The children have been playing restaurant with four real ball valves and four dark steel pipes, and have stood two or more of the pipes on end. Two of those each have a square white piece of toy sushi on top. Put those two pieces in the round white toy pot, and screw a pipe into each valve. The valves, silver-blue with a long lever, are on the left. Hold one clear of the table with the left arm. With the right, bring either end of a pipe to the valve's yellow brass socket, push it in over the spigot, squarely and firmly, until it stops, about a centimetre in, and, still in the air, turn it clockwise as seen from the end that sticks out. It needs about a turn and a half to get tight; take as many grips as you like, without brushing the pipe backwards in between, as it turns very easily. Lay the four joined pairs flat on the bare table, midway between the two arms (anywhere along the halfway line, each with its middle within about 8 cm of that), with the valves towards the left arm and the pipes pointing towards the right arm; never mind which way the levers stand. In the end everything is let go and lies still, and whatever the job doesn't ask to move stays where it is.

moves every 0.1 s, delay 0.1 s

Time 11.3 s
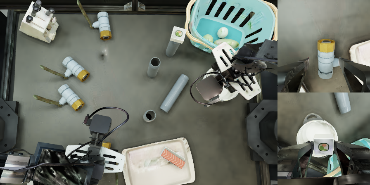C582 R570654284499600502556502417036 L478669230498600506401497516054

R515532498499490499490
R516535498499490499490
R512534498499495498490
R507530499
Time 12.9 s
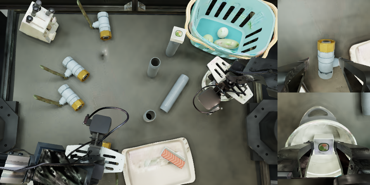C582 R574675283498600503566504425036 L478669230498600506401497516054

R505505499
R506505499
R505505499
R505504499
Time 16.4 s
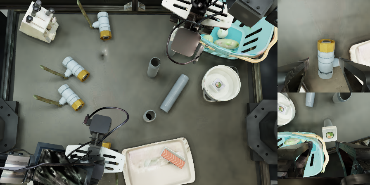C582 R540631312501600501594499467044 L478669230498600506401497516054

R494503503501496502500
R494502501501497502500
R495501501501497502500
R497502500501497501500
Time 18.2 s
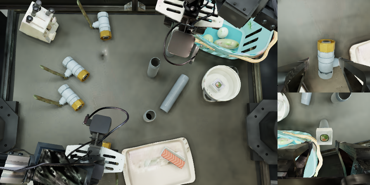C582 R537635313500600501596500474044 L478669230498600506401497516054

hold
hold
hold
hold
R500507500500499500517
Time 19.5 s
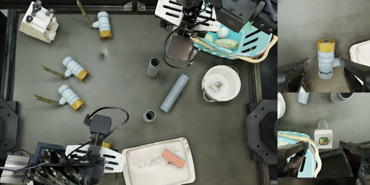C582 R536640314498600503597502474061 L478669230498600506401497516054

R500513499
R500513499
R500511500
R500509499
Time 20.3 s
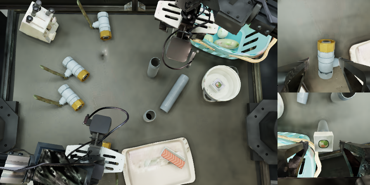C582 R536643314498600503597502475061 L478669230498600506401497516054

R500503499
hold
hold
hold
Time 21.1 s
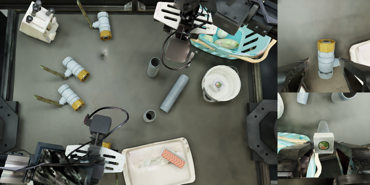C582 R536644314500600502597501474036 L478669230498600506401497516054

R500500500500500500465
R499500500500500500465
R509487494
R517473487
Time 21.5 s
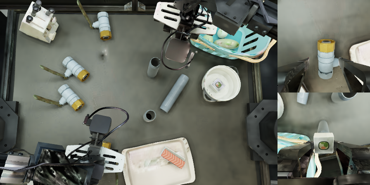C582 R536644314500600502597501474036 L478669230498600506401497516054

R527477480
R531488476
R533498476
R533504476
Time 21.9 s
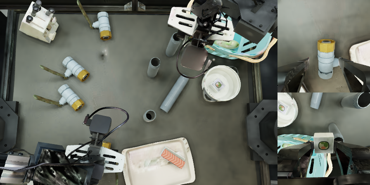C582 R546639307500600502597500474036 L478669230498600506401497516054

R533506476
R532508476
R532511477
R532512477
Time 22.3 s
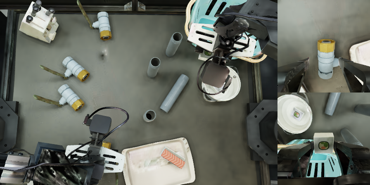C582 R557642298500600502597501474036 L478669230498600506401497516054

R531514478499500500490
R530517478
R529521478
R529522480
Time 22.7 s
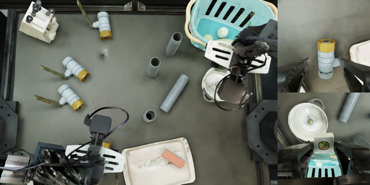C582 R568647290499600502597501474036 L478669230498600506401497516054

R523529485
R517535489
R513536493
R509525496
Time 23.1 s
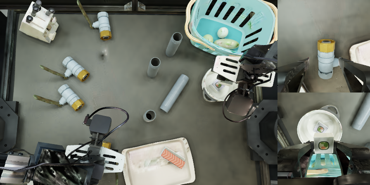C582 R574656284499600502597502475036 L478669230498600506401497516054

R506522499
R505522500
R504522501
R504520501
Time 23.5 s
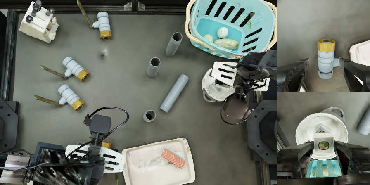C582 R575663283498600502597502475036 L478669230498600506401497516054

R504517501
R504514501
R504512501
R504511501
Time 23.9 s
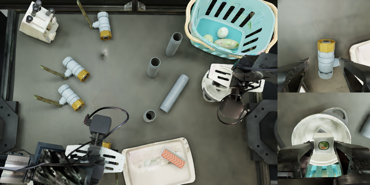C582 R575668284498600502597502475036 L478669230498600506401497516054

R505511501
R505511501
R505510501
R505508501
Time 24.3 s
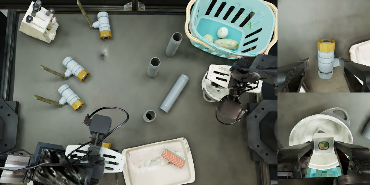C582 R575670284498600502597502475036 L478669230498600506401497516054

R505505501
R505504500
R505504500
R504504500
R505504501
R504503500
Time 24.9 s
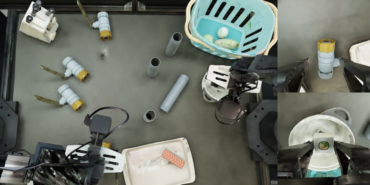C582 R575672284499600502597502475036 L478669230498600506401497516054

R502502500
hold
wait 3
R500500500500500500514
R500500500500500500509
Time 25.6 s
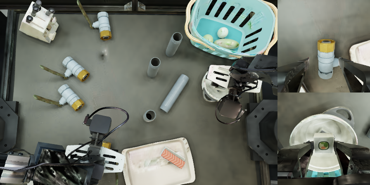C582 R576672284500600501597501475036 L478669230498600506401497516054

R500500500500500500507
hold
hold
hold
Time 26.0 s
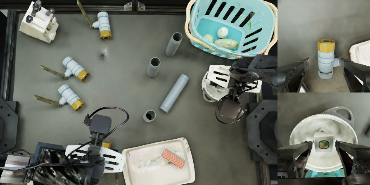C582 R576672284500600501597501475045 L478669230498600506401497516054

R500477500500501500500
R500455500500502500500
R488447503501511501500
R477452505501518501500
R460458507501521501500
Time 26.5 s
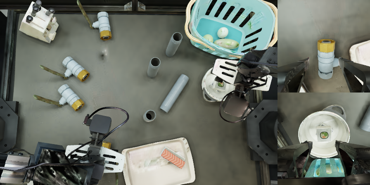C582 R576660284500600501594500466045 L478669230498600506401497516054

R448461508501520501500
R448469507500516501500
R452474507501513501500
R457478507501512501500
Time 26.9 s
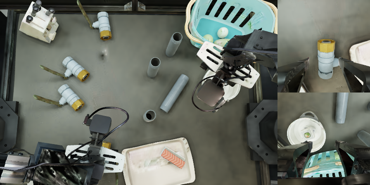C582 R560648287501600501583500444045 L478669230498600506401497516054

R468484504501508502500
R467485504501507502500
R462484505501509502500
R457482505500511502500
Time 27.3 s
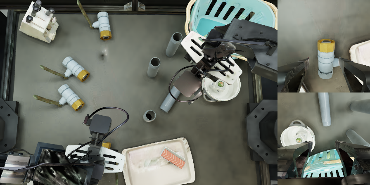C582 R549644289501600501575500434045 L478669230498600506401497516054

R466485502501508502500
R466486502501506502500
R462485503501506503500
R460485504501507503500
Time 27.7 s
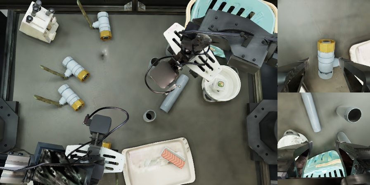C582 R538641291502600501567499426045 L478669230498600506401497516054

R465486502501505503500
R471492500501502502500
R476495500
R480497499
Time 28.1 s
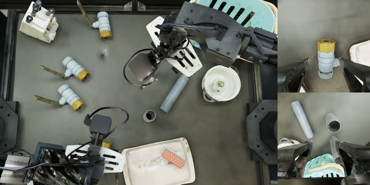C582 R528640293502600501563499422045 L478669230498600506401497516054

R483497499
R485495499501500503500
R487494498501500503500
R487494497501500503500
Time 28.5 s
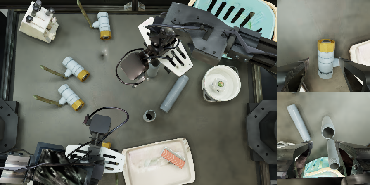C582 R525642294502600501562499422045 L478669230498600506401497516054

R487493497501500503500
R487493497501500503500
R488492497501500504500
R490491496501499504500
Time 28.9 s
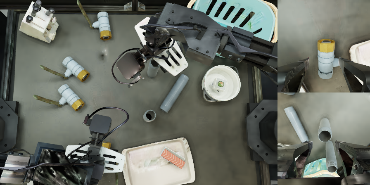C582 R522644295502600501562499422045 L478669230498600506401497516054

R492491496501499503500
R493490496501499503500
R493489496501499503500
R493489496501499503500
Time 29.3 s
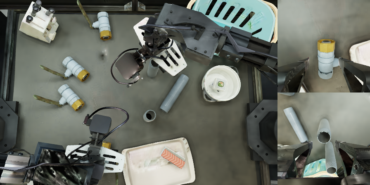C582 R522644295502600500562499422045 L478669230498600506401497516054

R493489496501499503500
R495491497
R497493498
R498494500
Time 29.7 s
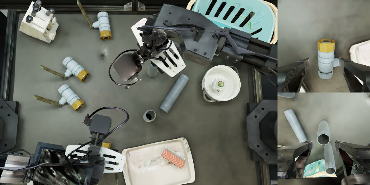C582 R520643294501600501563500422045 L478669230498600506401497516054

R500496499
R500497499
R500497500
R501499500
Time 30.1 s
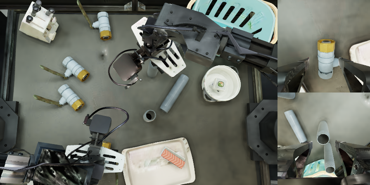C582 R520642294500600501563501422045 L478669230498600506401497516054

hold
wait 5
R500506500500501500514 L501505498
R500512501500501501514 L502511496500499499500
R501525501500500500508 L501517497
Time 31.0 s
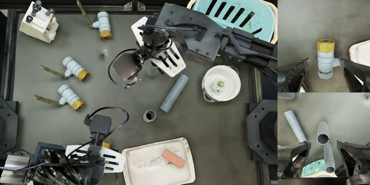C582 R520642294499600501563501422050 L478669230499600506401498516054

R502533500 L499520497
R503535500 L497519499
R503528501 L497513499
R504526501 L497512500
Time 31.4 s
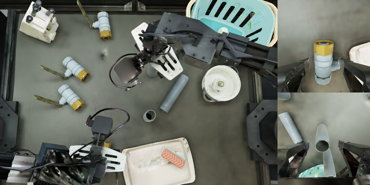C582 R519648294497600502562503422058 L480674229500600506401499515054

R504525501 L497512500
R504525501 L497512499
R504524501 L497511500
R505522501 L496510500
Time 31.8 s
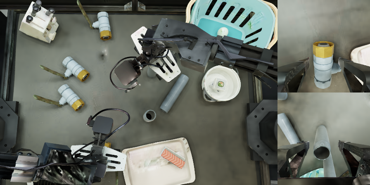C582 R519654294497600502562504422058 L480676229500600506401500515054

R505519501 L496510501
R505518501 L496509500
R505518501 L497508500
R506518501 L497508500
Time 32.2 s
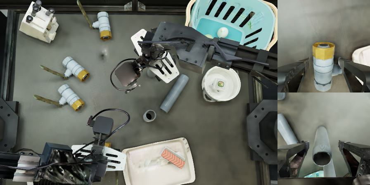C582 R519657294497600502563504422058 L480678229500600506401500515054

R505517501 L497508500
R505514501 L497506500
R505512501 L496506501
R505511501 L496505501
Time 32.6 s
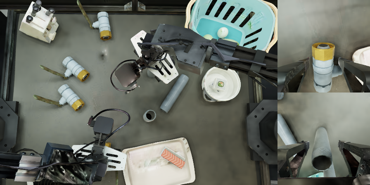C582 R518659294497600502563504422058 L480679229500600506401500515054

R506511501 L496505501
R506511501499501497500 L497505501
R504508502 L497504500
R503505501 L497504500
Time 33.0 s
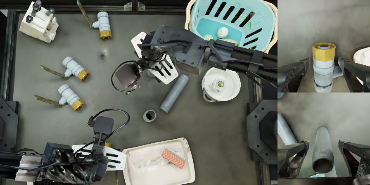C582 R519661293498600502563502422058 L479679229500600506401499515054

R502502501 L498503501
hold
hold
hold
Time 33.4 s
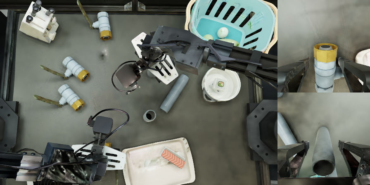C582 R520662294499600501562501422058 L479680230499600506401498515054

hold
hold
R500500500500500500460 L500500500500501500460
R500500500500500500460 L500501500500500500460
R500500500500500500460 L500500500500500500461
